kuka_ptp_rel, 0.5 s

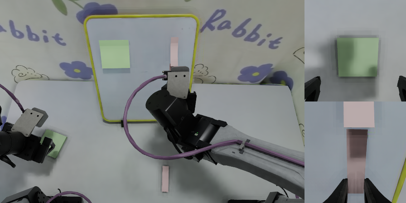R joints 54 93 53 0 44 30, 336 -47 173, 89 3 -46, 4 -100 1, 18. L joints 21 62 34 -51 10 39, 184 352 85, 24 -9 -97, -32 -95 0, 89. Camera 53 7 728, 38 1 -92, 2 -100 0

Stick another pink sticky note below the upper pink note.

R: PTP_REL {A1 -0.06, A2 -0.03, A3 -0.08, A4 0.09, A5 -0.02, A6 -0.03}
R: GRIP(0.0)
L: GRIP(89.6)
